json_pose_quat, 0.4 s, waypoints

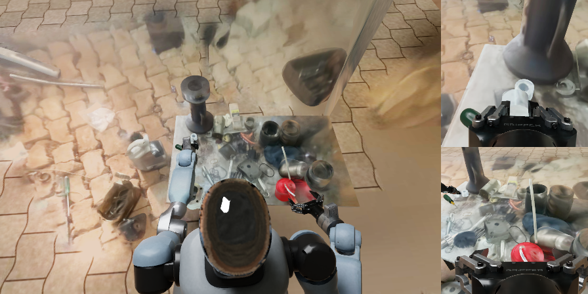R 295 -327 255, 77 23 -59, 27 -96 -3, 104. L 741 159 49, 76 -2 -65, -2 -100 0, 29. Camera -104 27 1370, 51 -2 -86, -7 -100 -2
{"right": {"position": [0.295, -0.327, 0.255], "rotation": [0.072, -0.885, -0.114, -0.446], "gripper": 0.104}, "left": {"position": [0.741, 0.159, 0.049], "rotation": [0.005, 0.909, -0.007, 0.416], "gripper": 0.029}}

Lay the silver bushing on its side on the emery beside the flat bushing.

{"left": {"position": [0.741, 0.159, 0.032], "rotation": [0.005, 0.916, -0.005, 0.401], "gripper": 0.068}}
